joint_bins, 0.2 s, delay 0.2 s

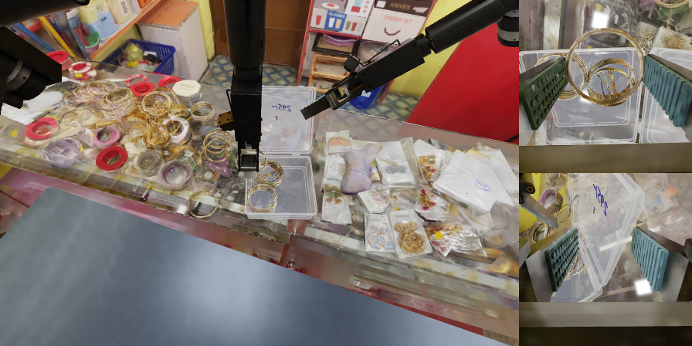R joints 4 87 -31 140 84 -46, 531 39 125, -23 71 -66, 90 -11 -43, 47. L joints -23 70 -84 69 -100 8, 387 128 83, 0 0 -100, 96 30 0, 64. Torso joints 130. Base. Head 19 57. Camera 108 19 497, 52 17 -84, 32 -95 1

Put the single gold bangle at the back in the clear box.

128 128 128 128 128 128 151 131 158 151 129 131 122 182 128 128 128 128 128 128
